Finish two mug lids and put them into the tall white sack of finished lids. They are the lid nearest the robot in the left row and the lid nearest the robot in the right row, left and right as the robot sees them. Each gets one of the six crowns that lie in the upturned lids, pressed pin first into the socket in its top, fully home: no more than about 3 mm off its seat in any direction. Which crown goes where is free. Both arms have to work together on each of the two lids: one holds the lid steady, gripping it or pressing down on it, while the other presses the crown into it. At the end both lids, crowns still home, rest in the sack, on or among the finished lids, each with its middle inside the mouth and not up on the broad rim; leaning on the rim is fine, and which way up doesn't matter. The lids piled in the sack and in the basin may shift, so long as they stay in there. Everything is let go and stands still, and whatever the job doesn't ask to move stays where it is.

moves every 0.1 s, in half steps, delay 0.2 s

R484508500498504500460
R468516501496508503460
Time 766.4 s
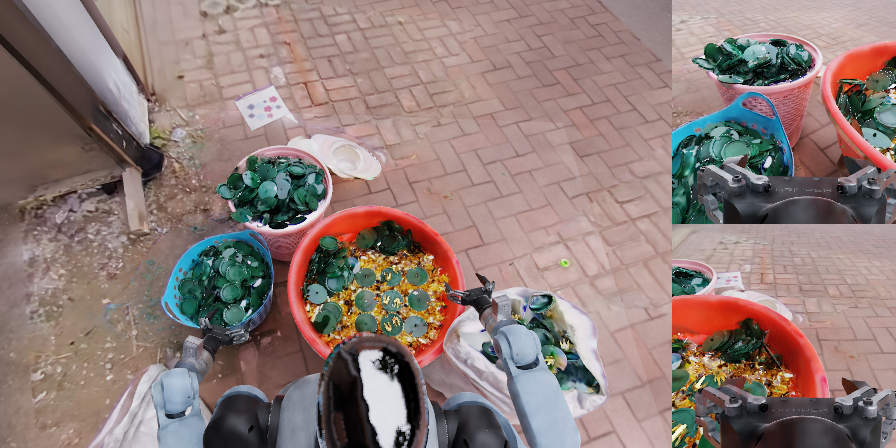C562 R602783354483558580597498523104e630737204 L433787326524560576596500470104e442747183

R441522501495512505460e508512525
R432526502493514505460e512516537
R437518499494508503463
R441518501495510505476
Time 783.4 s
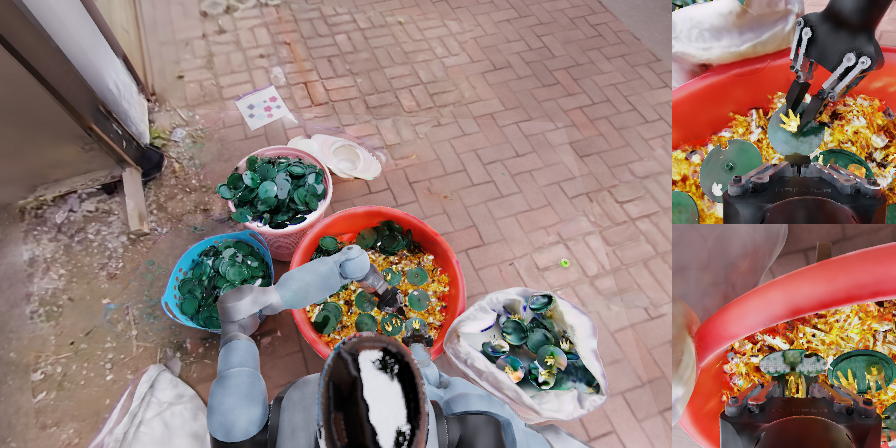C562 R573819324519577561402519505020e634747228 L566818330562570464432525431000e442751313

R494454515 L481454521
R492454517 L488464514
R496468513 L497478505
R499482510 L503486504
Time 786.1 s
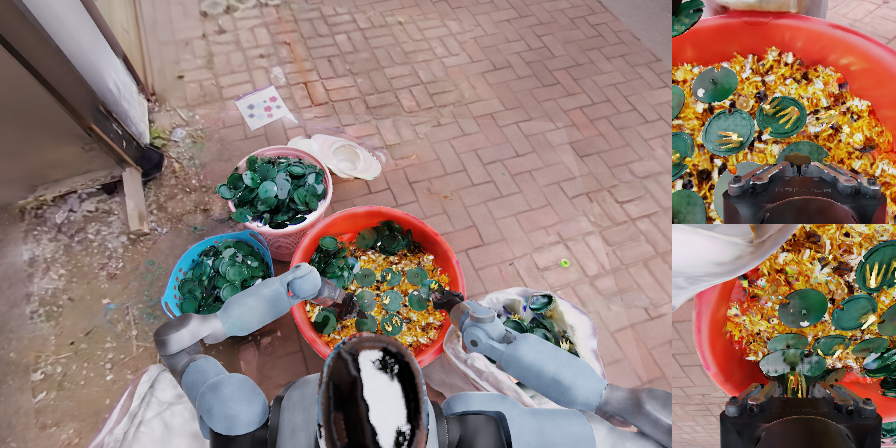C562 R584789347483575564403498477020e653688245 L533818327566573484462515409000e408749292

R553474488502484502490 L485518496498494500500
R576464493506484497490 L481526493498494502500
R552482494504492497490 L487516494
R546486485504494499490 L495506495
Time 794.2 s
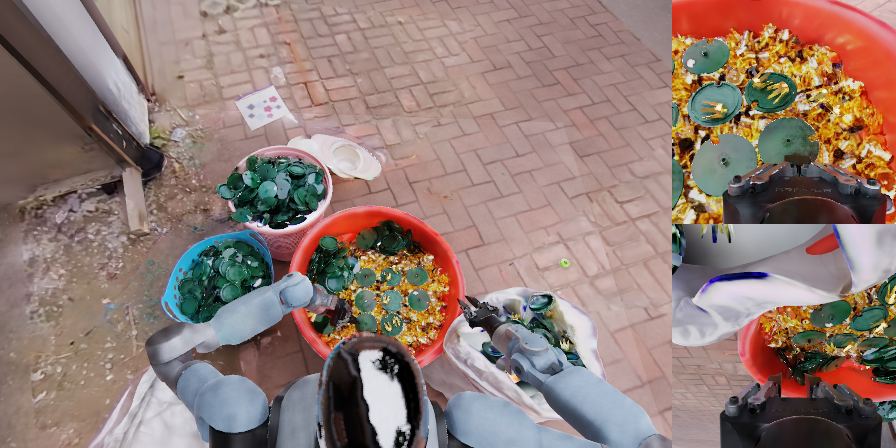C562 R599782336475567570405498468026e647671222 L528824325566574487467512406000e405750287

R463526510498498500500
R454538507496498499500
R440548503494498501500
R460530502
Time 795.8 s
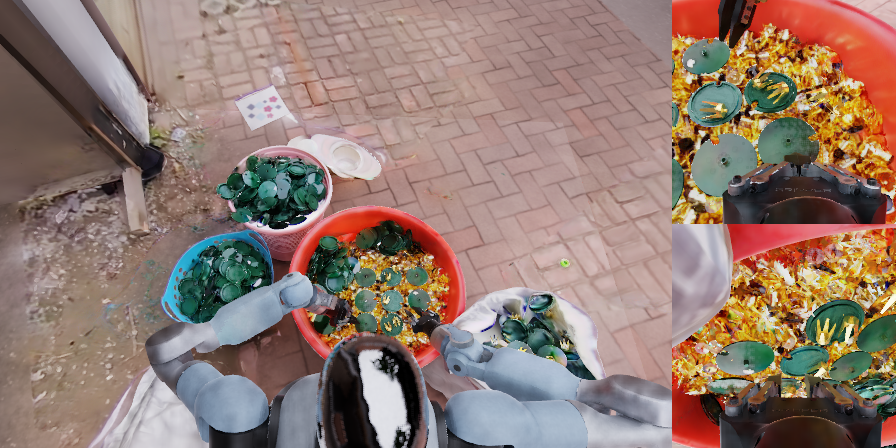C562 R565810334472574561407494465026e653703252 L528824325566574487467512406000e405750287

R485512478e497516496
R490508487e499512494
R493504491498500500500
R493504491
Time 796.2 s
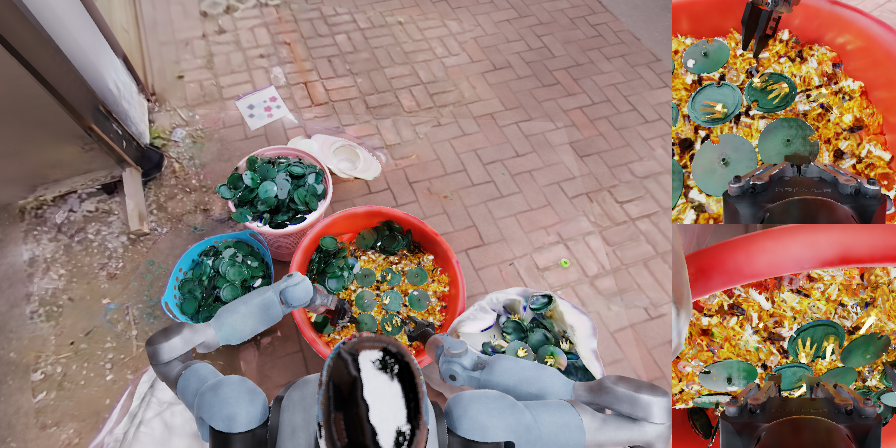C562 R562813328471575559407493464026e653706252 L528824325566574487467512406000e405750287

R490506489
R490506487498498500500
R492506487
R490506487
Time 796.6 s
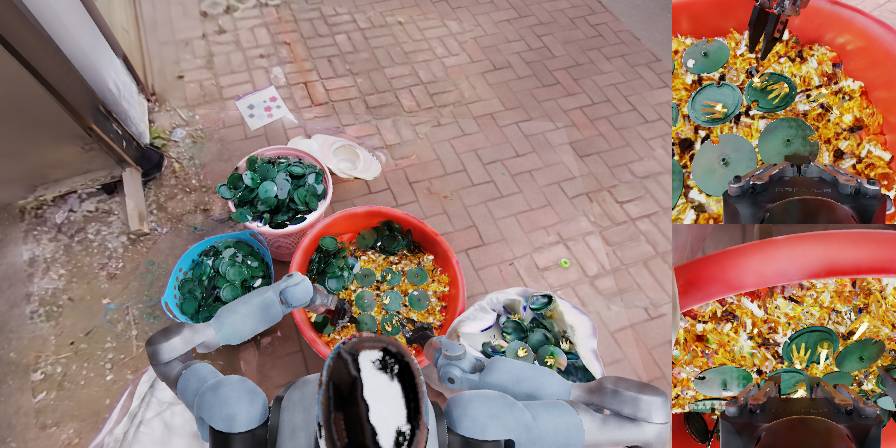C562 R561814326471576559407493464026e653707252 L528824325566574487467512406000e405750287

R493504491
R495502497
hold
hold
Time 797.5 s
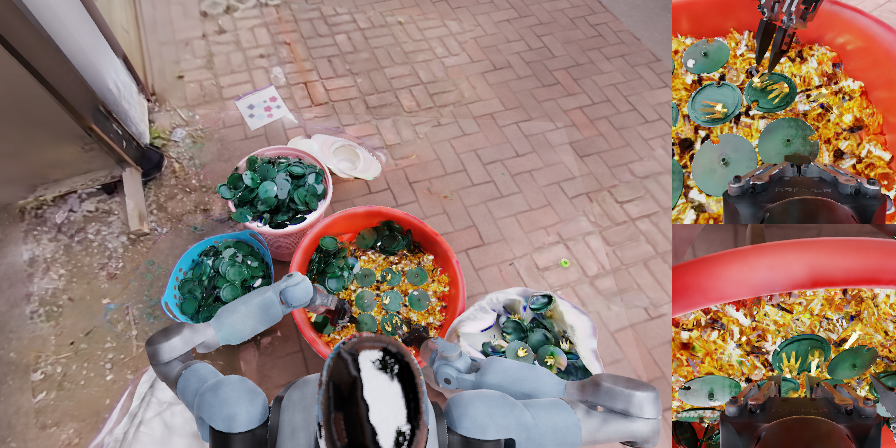C562 R558818326469576558408491462026e652711254 L528824325566574487467512406000e405750287

R498512514
R496510513502498500500
R498508512
R498510512
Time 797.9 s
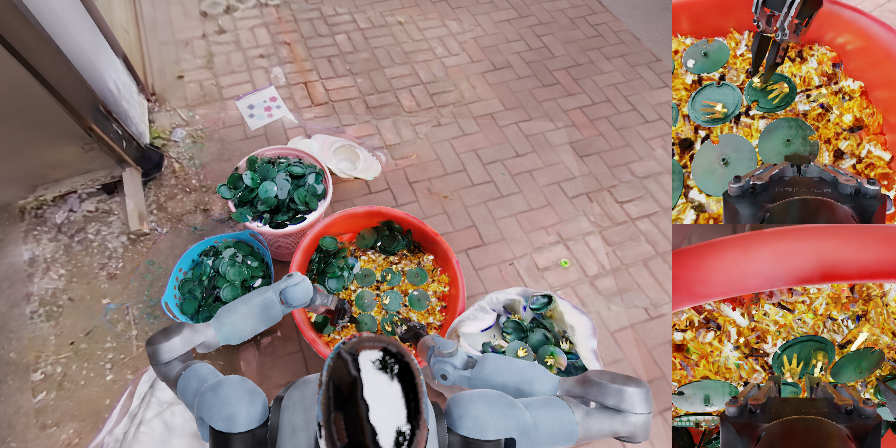C562 R556821328469576558408491462026e651715256 L528824325566574487467512406000e405750287

R496510513
R498506510500500500475
R501502506500500500475
R501498504502500500482
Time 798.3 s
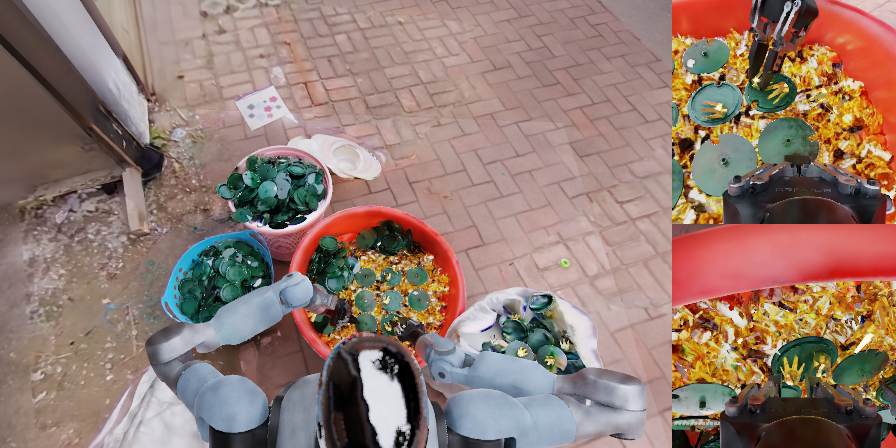C562 R556823330469576558408492461023e650716257 L528824325566574487467512406000e405750287

R501498504502500500482
R500500502500502500482
hold
hold
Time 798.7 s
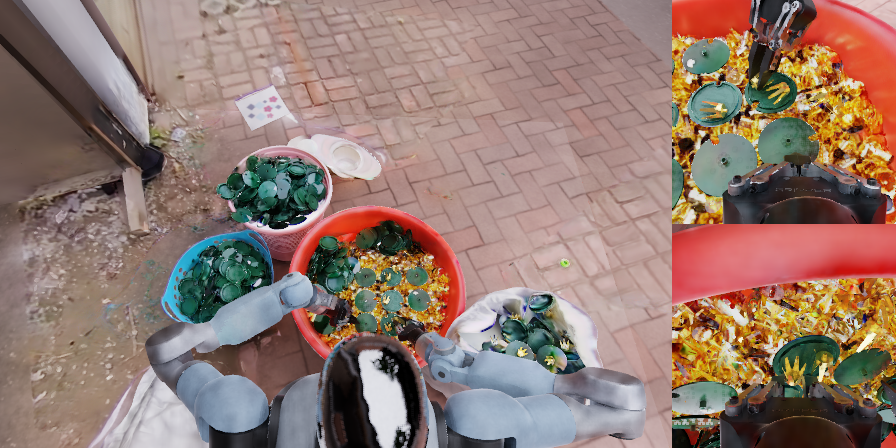C562 R556823330469575558408492462020e650716257 L528824325566574487467512406000e405750287

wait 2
R498482500 L504512499
R498464498501500504490 L506524499498500498500
R488448518500500512490 L508526497
R483444537496500517490 L504520499
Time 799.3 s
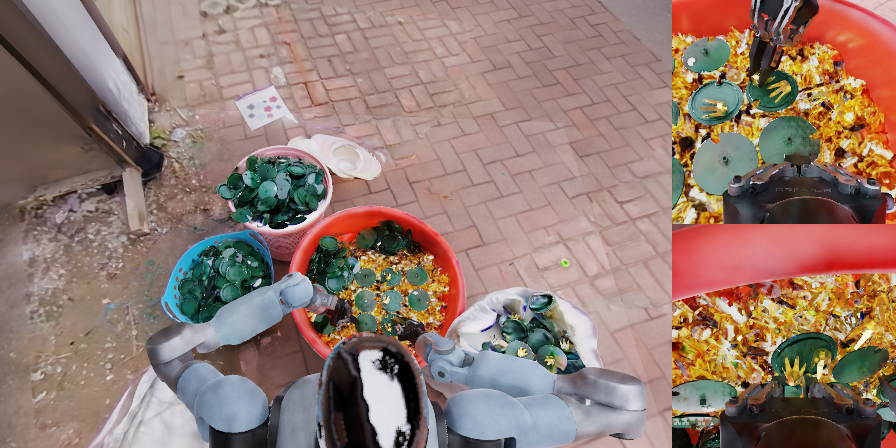C562 R555820330468575558408491462020e650715257 L528826325566574486467512407000e405750287

R484448541500500514490 L504514501
R486454542500500514490 L502510500
R482458543496500517490 L502508500
R495472537481534535490 L502508500
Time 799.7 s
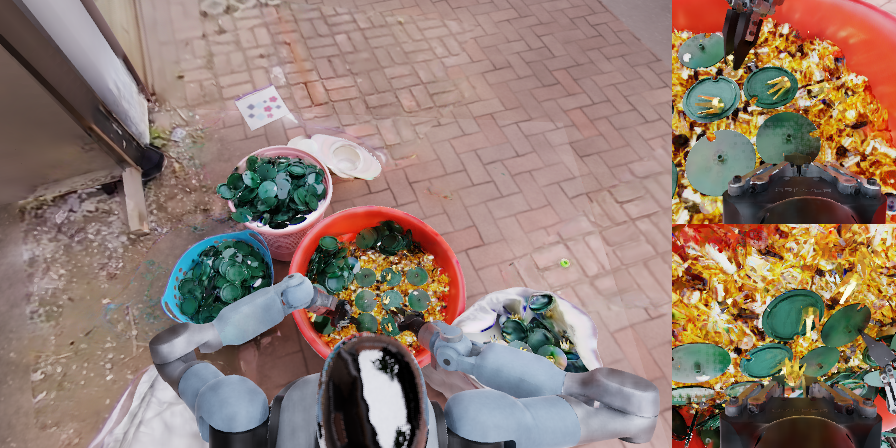C562 R551810336459572556410478462020e651711256 L529828325566573486467512406000e406751287

R504492516461566552490 L502508500
R506502501454574557490 L502508500
R507502503454576557490 L502508500
R507502503454576557490 L500508500
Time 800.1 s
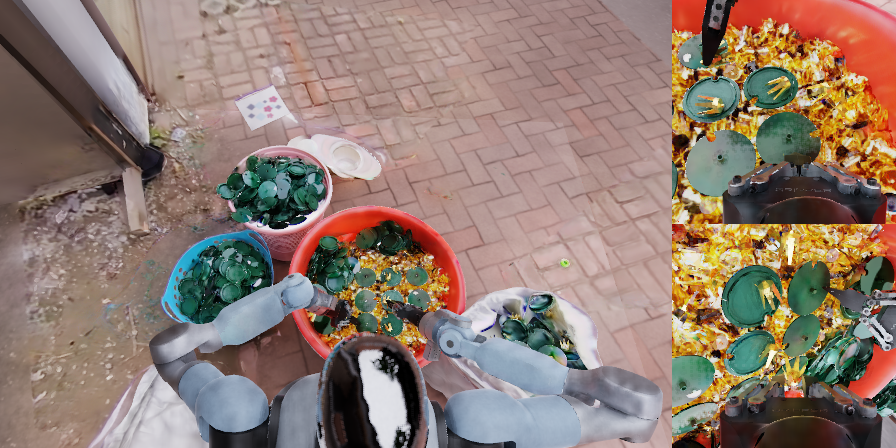C562 R549806340455570556419443507020e652711255 L529828325566573486467512407000e406751287

R504500501456574557490e499514482 L500508500
R504500501456574557490e499516480 L500508500
R502502500454574557490 L500508500
R502500502454574557490 L500508500
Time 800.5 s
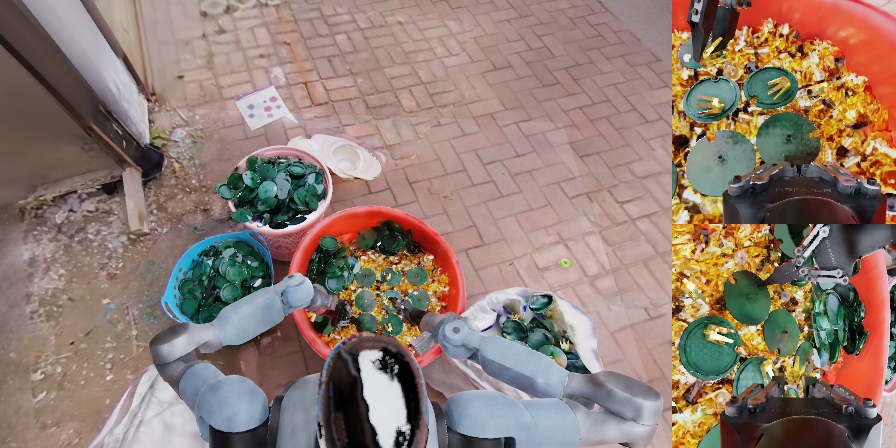C562 R550806341456570556471430566020e651713253 L529828325566573486467512407000e406751287

R503500504454576559490 L500508500
R502502502454576557490 L500508500
R502502500454574557490 L500508500
R484510488475542534490 L500508500
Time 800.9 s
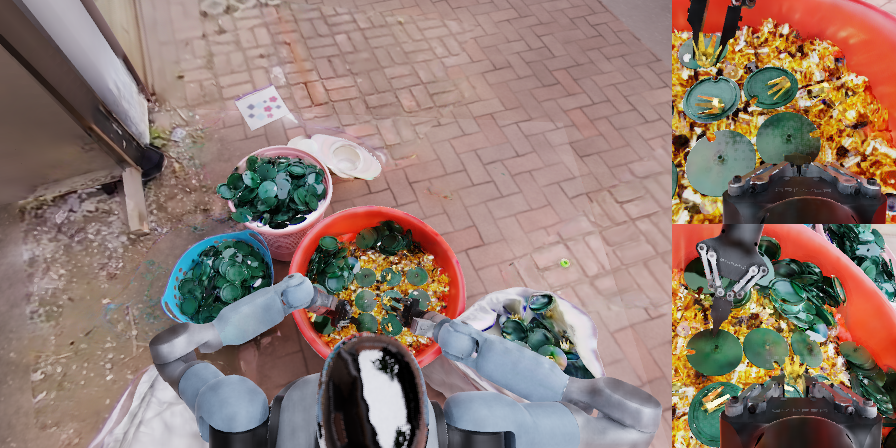C562 R551806341457571555543462582019e651716250 L529828325566573486467512407000e406751287

R470518478494510511490 L500508500
R452528463495502507490 L500508500
R451532459495504507490e485548492 L500508500
R458526464497502507490 L500508500
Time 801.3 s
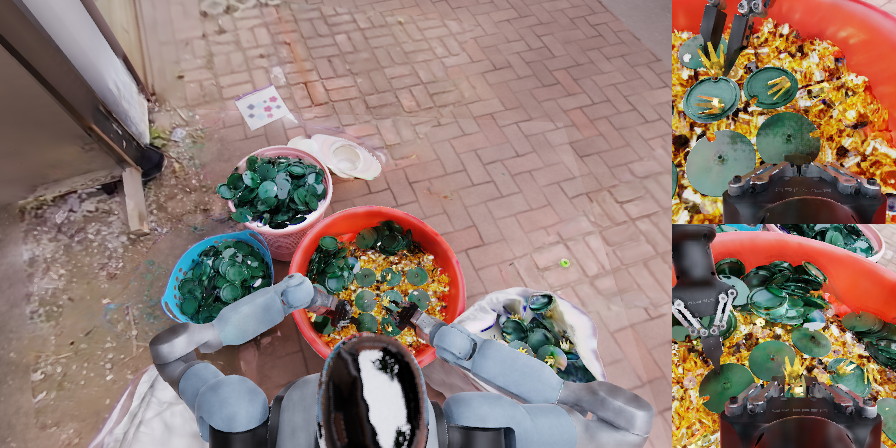C562 R546809338456570556563480575019e649721249 L529828325566573486467512407000e406751287

R468520472497502505490 L500508500
R472518476 L500508500
R474520476496502503490 L500508500
R479516479 L500508500
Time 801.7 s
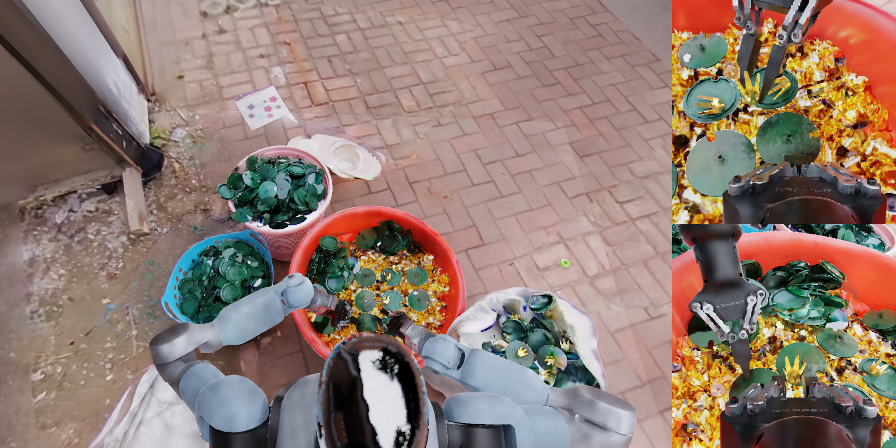C562 R538814332454570555565484574019e647728248 L529828325566573486467512407000e406751287

R486512486498500502490 L500508500
R488510488 L500508500
R490510489498502502490 L500508500
R490510489 L500508500
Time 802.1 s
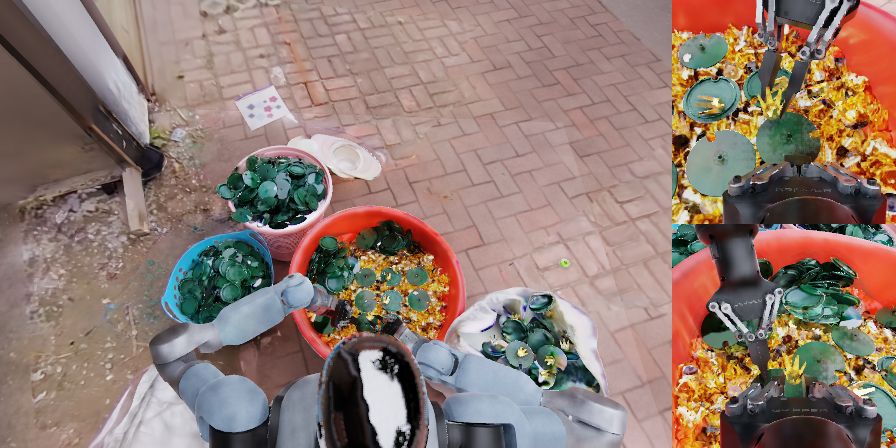C562 R535816329453570555566486574019e645732248 L529828325566573486467512407000e406751287

R491508491 L500508500
R491508491 L500508500
R493508491498500502490e499502508 L500508500
R495508491e499498510 L500508500
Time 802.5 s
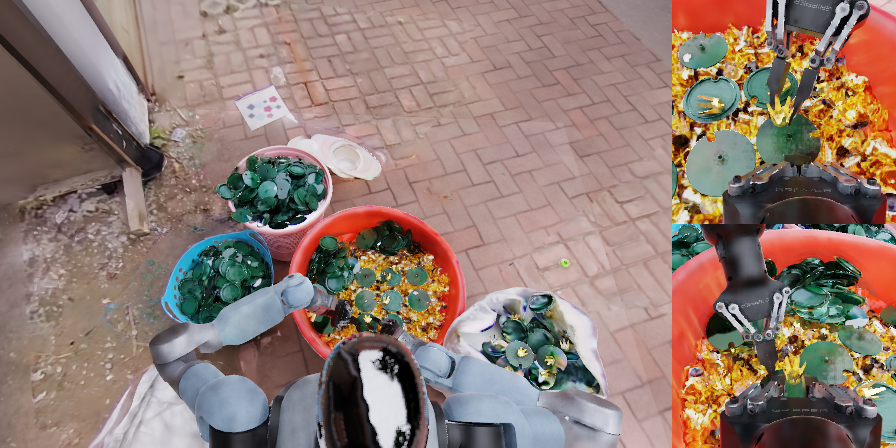C562 R532817328453569555567487573019e644733248 L529828325566573486467512407000e406751287

R500504498 L500508500
L500508500
L500508500
L500508500
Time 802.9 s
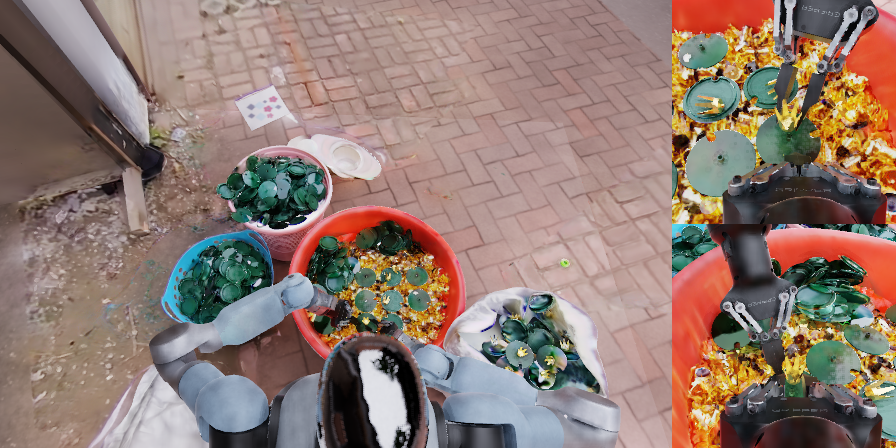C562 R531818327452569554567488574019e644734248 L529828325566573486467512407000e406751287

L500508500
L500508500
L500508500
L500508500
L500508500
L500508500
L500508500
L500508500
L500508500
R501506496503500493490 L500508500
R503510492504500489490 L500508500
R494508489 L500508500
R495506495 L500508500
R498508500 L500508500
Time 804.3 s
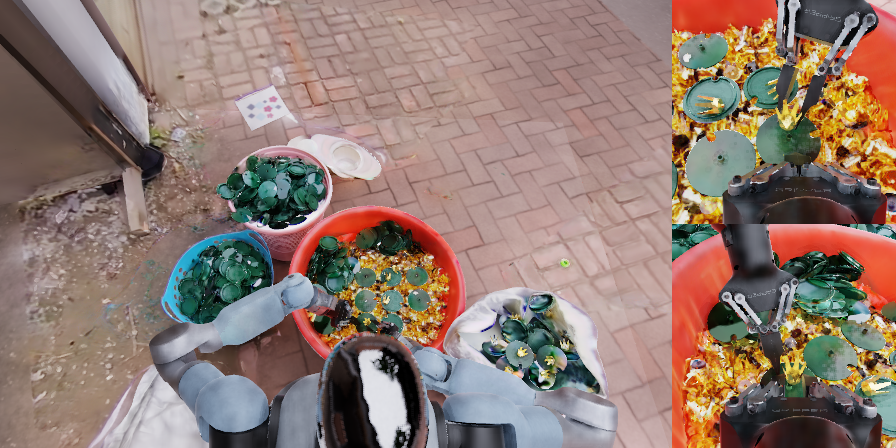C562 R533820326456570556566484573019e644735248 L529828325566573486467512407000e406751287

R498510498 L500508500
R498510498 L500508500
R498510498 L500508500
R500510498 L500508500
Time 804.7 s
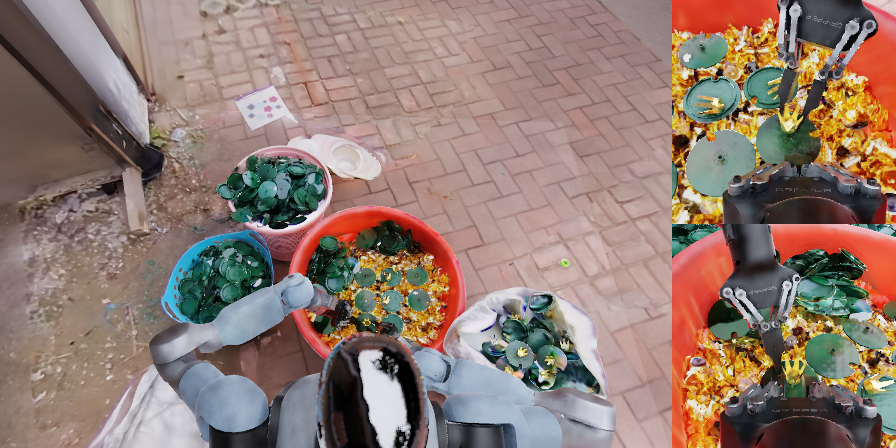C562 R533821326456570556566483573019e643735248 L529828325566573486467512407000e406751287

R502512498 L500508500
R502514498e499498510 L500508500
R504518497e500500512 L500508500
R504514499 L500510500
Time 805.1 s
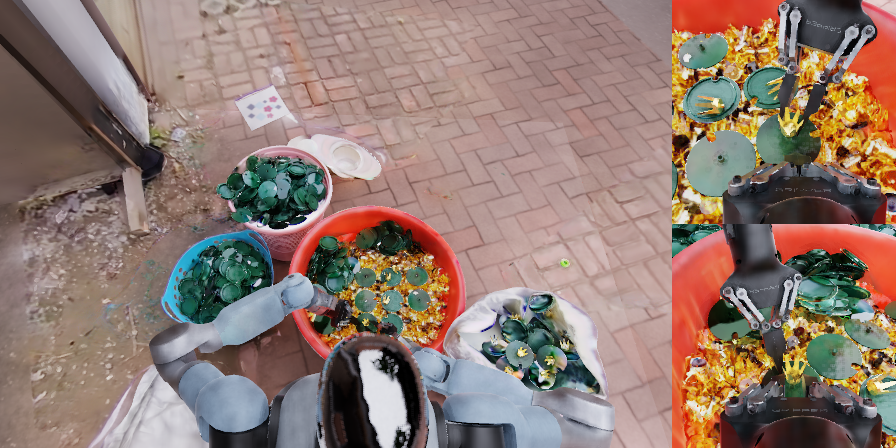C562 R532822326455570556566484573019e643736249 L529828325566573486467512407000e406751287

R506516499 L500510500
R502514500 L498510498
R502512500 L498510498
R502512498 L498510498
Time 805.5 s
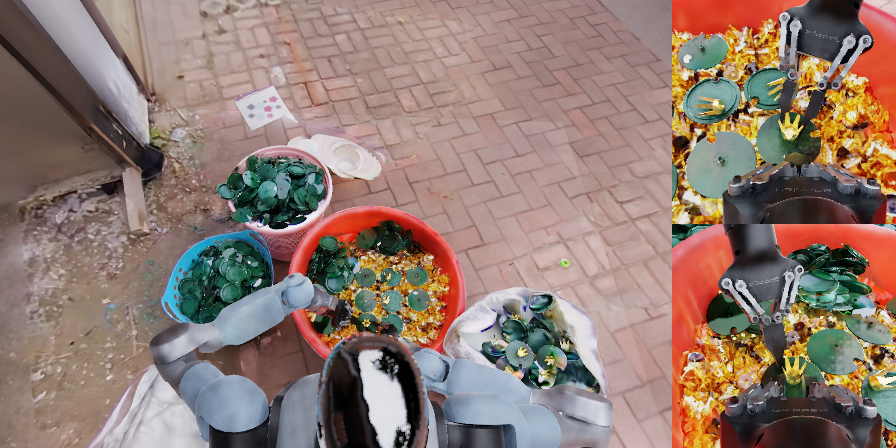C562 R533824326456570556566484573019e643736250 L529828325567573486467512407000e406751287

R502510498 L498510498
R500506498 L498510498
R500506498 L498510498
R500506498 L498510498
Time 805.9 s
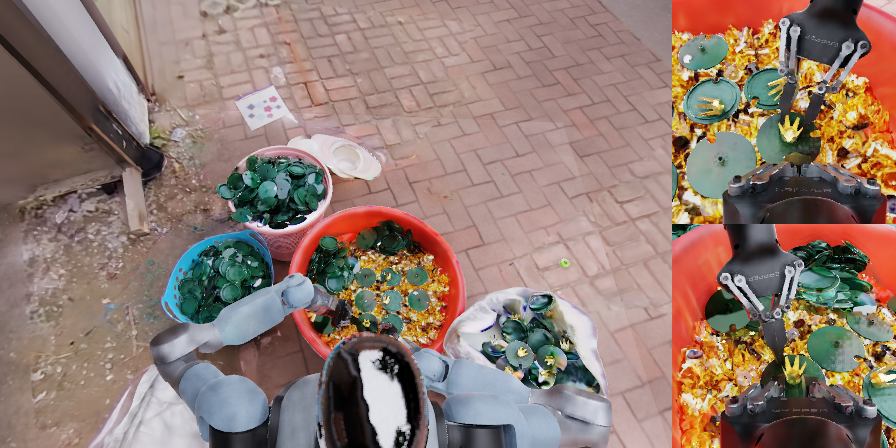C562 R533825326456570556566484573019e643736250 L529828325567573486467512407000e406751287

R502506498 L498510498
R502506498 L498510498
R500506498 L498510498
R500506498 L498510498
R502506498 L498510498
R502506498 L498510498
R500506498 L498510498
R500506498 L498510498
R502506498 L498510498
R500506498 L498510498
R500504498 L490496499
L484484500
R499496496 L472466504
R499492496 L475454508
R498492498 L483468509
R496478499 L482468505
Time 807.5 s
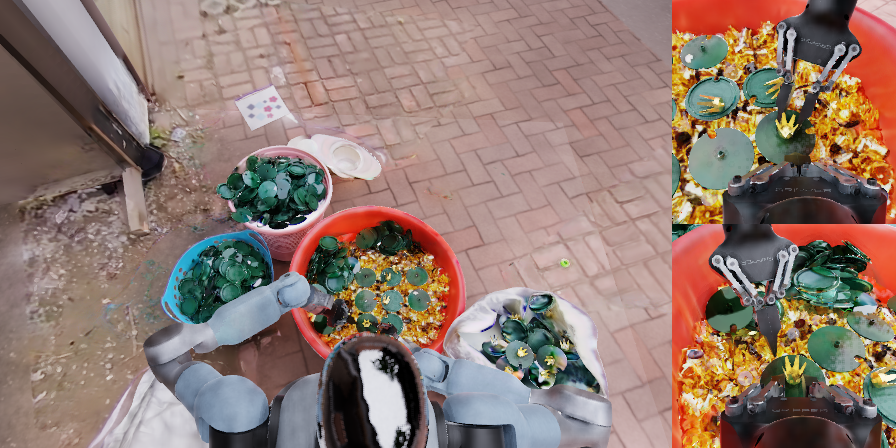C562 R533825326456570556566484573019e643736250 L525824325566574486467511406000e403749287

R494464499 L474460504
R492458499 L475460510
R492458499 L485468506
R494474499 L492482503
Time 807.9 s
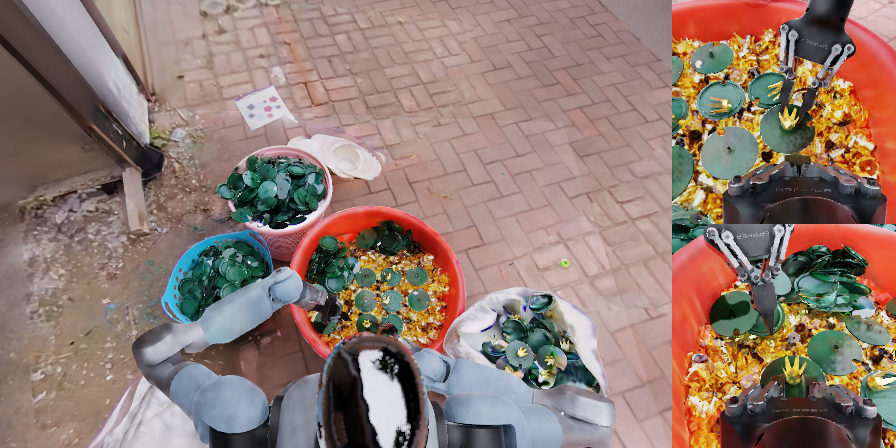C562 R533821325456571555566484573019e644735250 L520817326566574486467511406000e399745286

R496488501 L498492502
Le501506494
hold
hold
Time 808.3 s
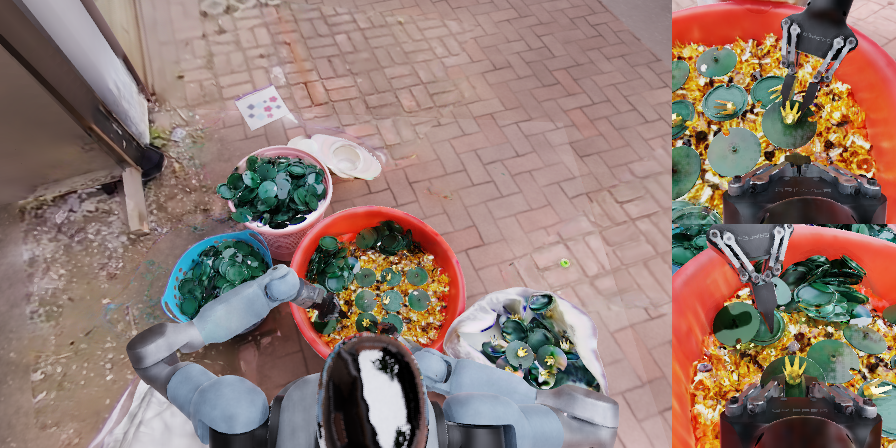C562 R532817325456571555566484573019e644733250 L519814327566574486467512406000e398743285

hold
hold
hold
hold
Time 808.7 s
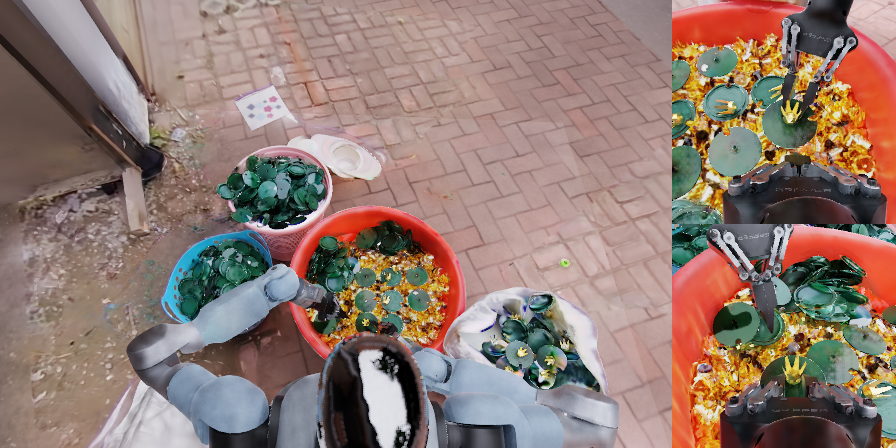C562 R532817325456570556566484573019e645733250 L519814327566574486467512406000e398743284

hold
R515488508 L488484502502500500540
R533476515 L478470501500500500540
R555458530 L462450504500500500531
R566448537 L456436506502500500512
R568448534 L465446507
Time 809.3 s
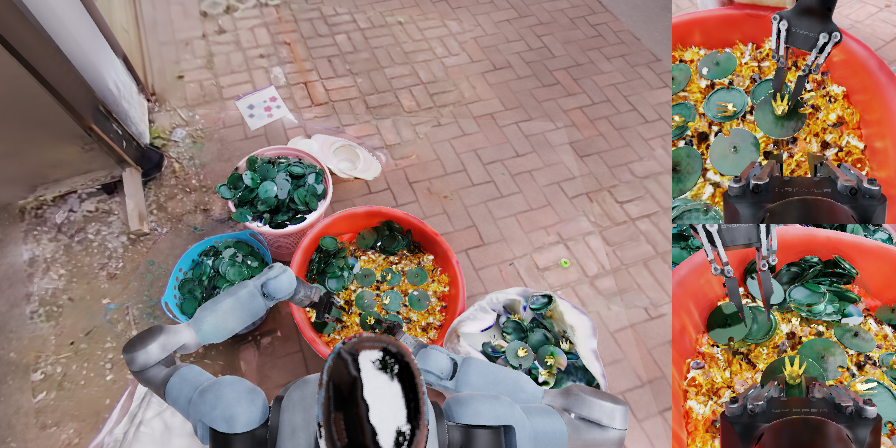C562 R538813327456571555566484574019e648725249 L515808326566573485467511406037e395740283

R558454526502502502490 L478464503
R556460522 L482474501
R533476515 L486484504
R536476513500504500490 L495494505
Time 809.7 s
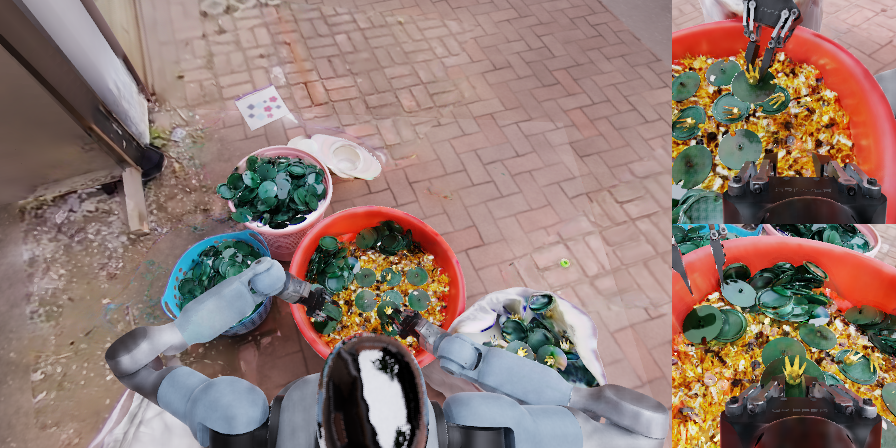C562 R550804332456570556567484573019e652710247 L510800327566574486467512407038e391736281

R550470509
R563462515502504500490
R538478509
R537480505500504500490
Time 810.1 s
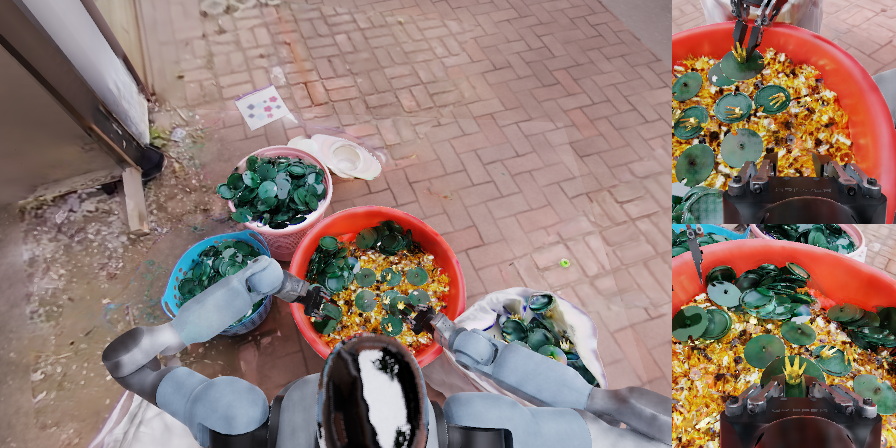C562 R560799334457570556568485572019e653698245 L509799327566574486467512407038e390735281

R551472503498506502490
R568466508500506502490
R541480506
R543484506500506500490
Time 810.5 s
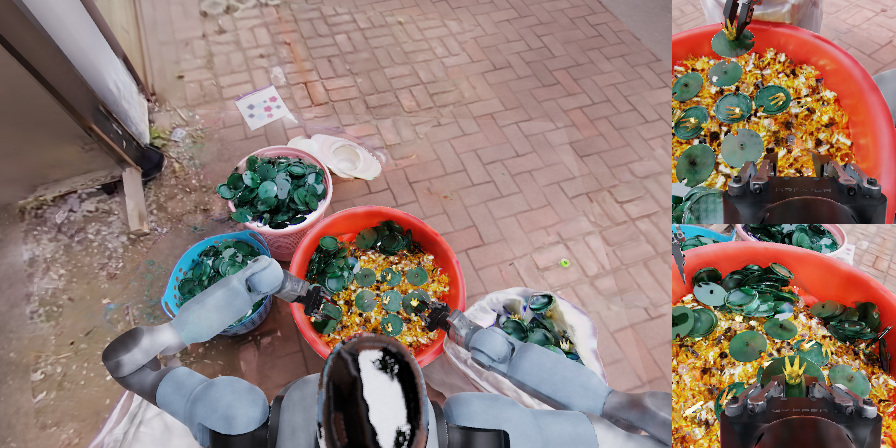C562 R571792335458570558571486569019e653684241 L509799327566574486467512407038e390735281

R553474502500508502490
R571472502500508500490
R542484500e488452498
R544486499500506500490e486454500
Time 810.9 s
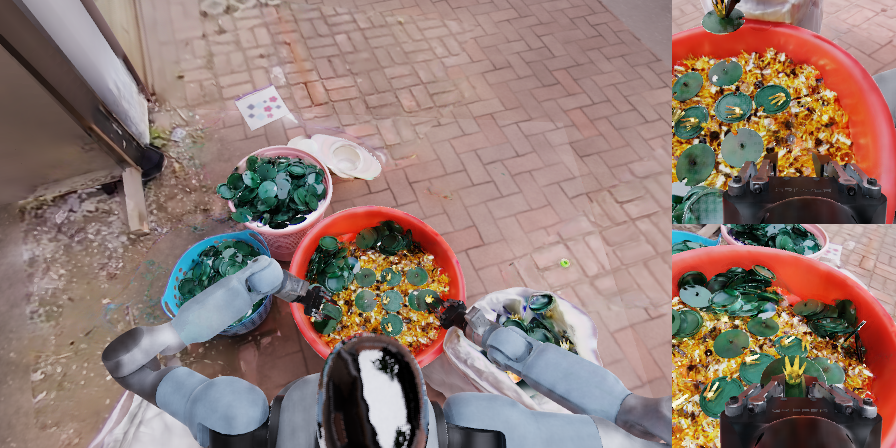C562 R581787336460569559574487566019e650672239 L509799327566574486467512407038e390734281

R556478496498508502490
R572476497498510500490
R544484499500506500490
R546486495500508502490
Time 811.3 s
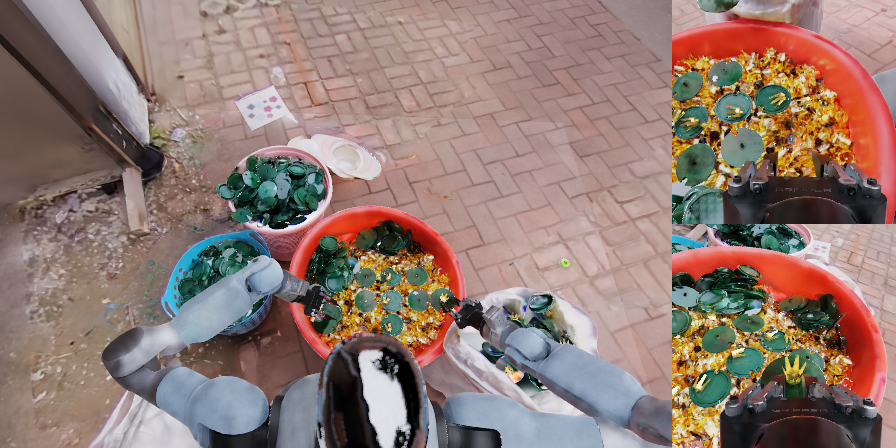C562 R590784335461570561577488563019e647663237 L509799327566574486467512407038e390734281

R557482490499512504490
R575480489498514500490
R546488493500508500490
R545490489500510502490
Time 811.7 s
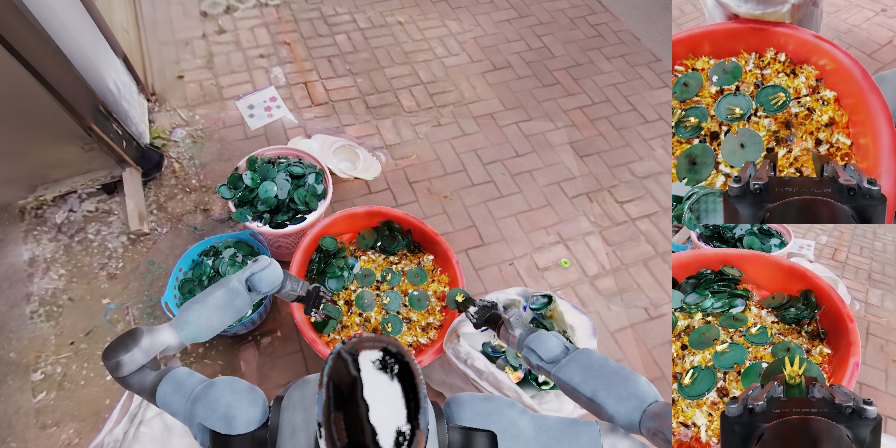C562 R602779334465569563582490557019e643654234 L509799327566574486467512407038e390734281

R558486481499514504490
R576484479498516502490
R545492487500510502490
R544494483500512502490e486478502
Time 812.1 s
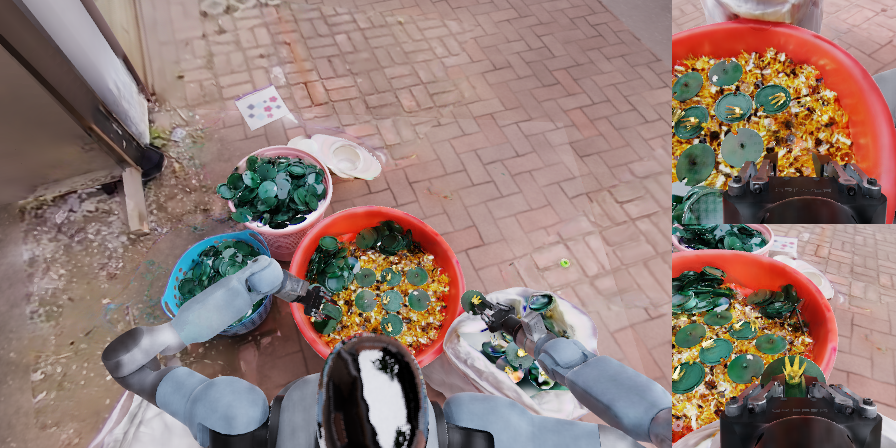C562 R613776331469569565586492550019e639648233 L509799327566574486467512407038e390734281

R557490475499516504490e482472501
R572494465496520503490
R545498479498512502490
R541496478498512502490
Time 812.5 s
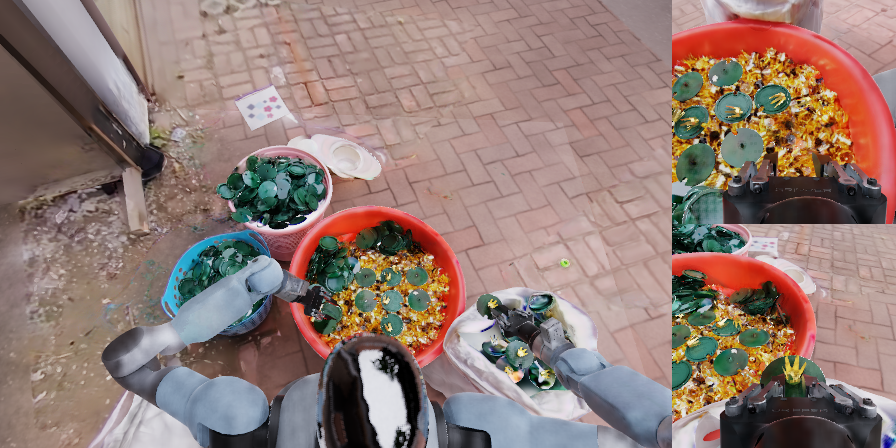C562 R623774326474569568591494540019e636643232 L509799327566574486467512407038e390734281

R556492471499518504490
R567494464499522504490
R543498479500512502490
R541498478498512502490
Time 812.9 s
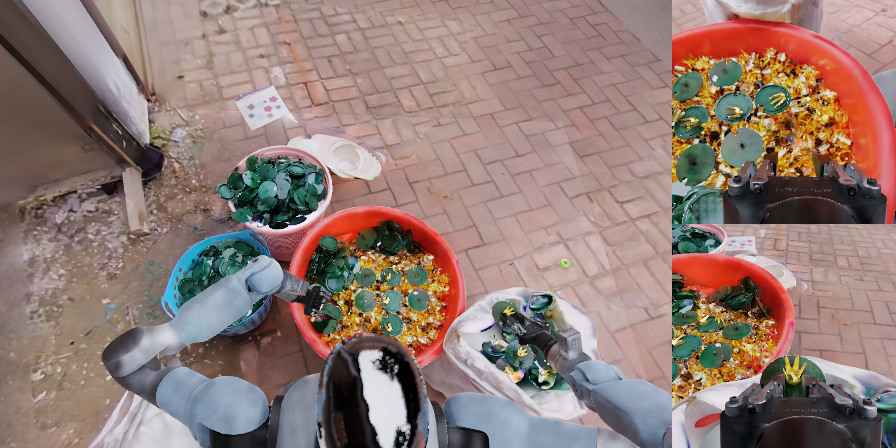C562 R631773322479569570595497532019e634641230 L509799327566574486467512407038e390734281

R556496471499518504490
R551496474498514502490
R538504480500510502490
R536510483500510502490e508514483
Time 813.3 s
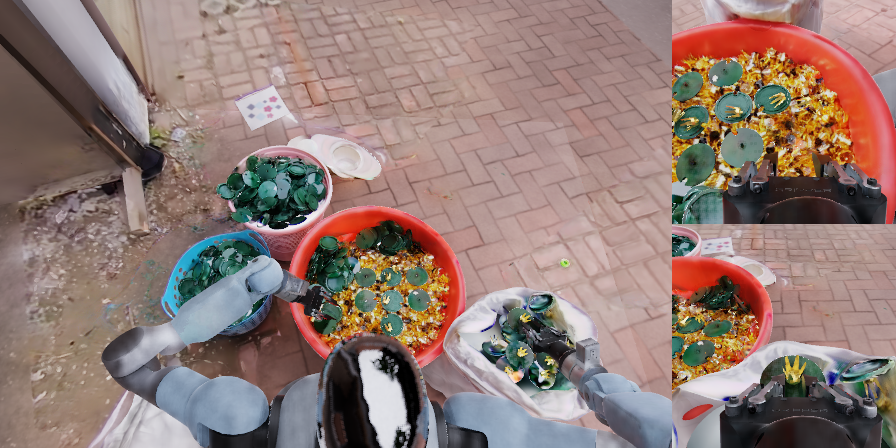C562 R642773316485569571598500521019e633640228 L509799327566574486467512407038e390734281

R530524485500506502490e514524484
R523528493
R519530493
R517530493
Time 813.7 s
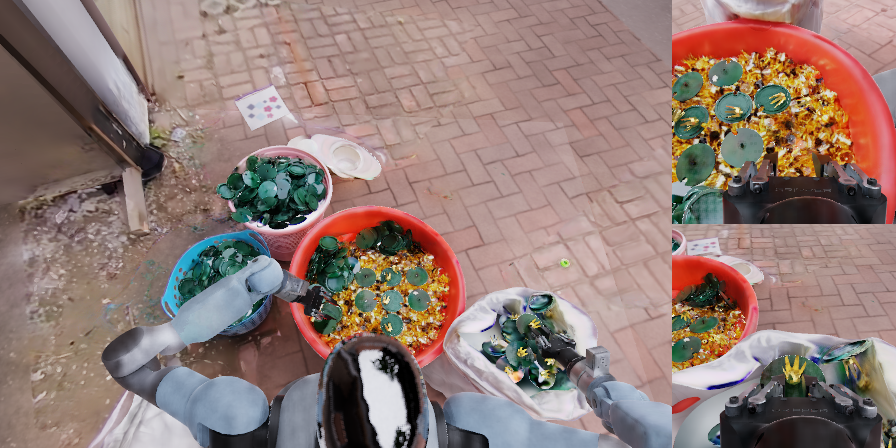C562 R647777313487569571598501517019e634643227 L509799327566574486467512407038e390734281

R512518496500502500522
R506506497498502500522
R504502497500500500518
R502500500500500500506e501504490
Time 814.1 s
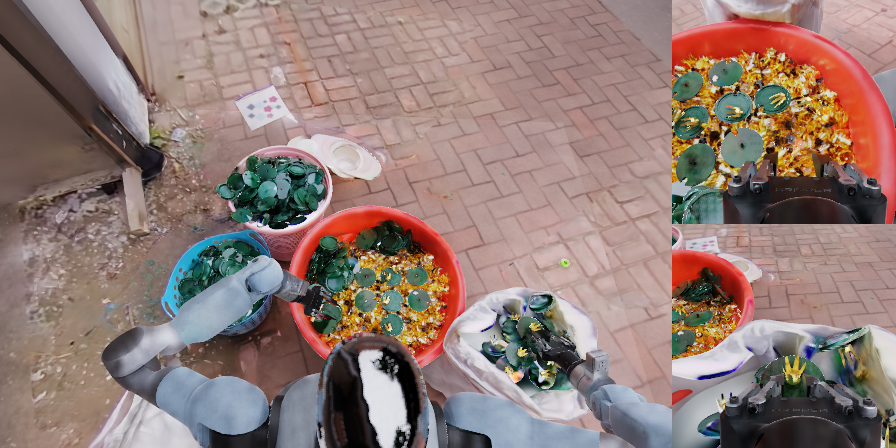C562 R649780312487569571599501517035e637646228 L509799327566574486467512407038e390734281

hold
hold
hold
hold
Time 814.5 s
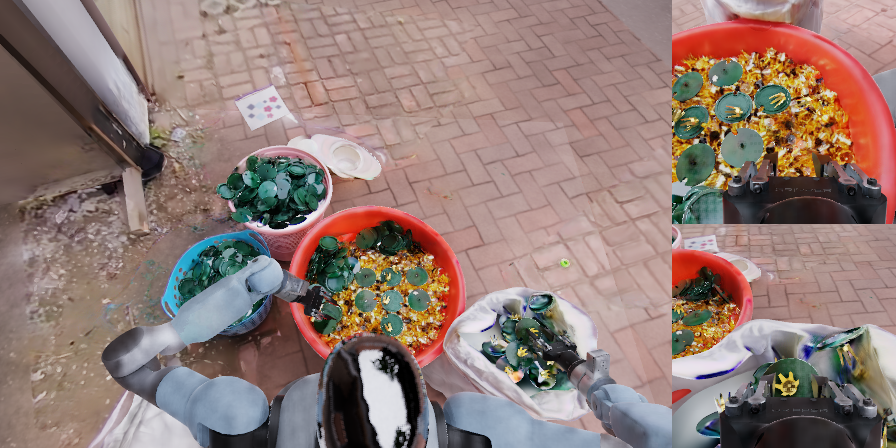C562 R650780313487569571599501517040e637646227 L509799327566574486467512407038e390734281

R499488496
R501474492
R502452488
R498438484
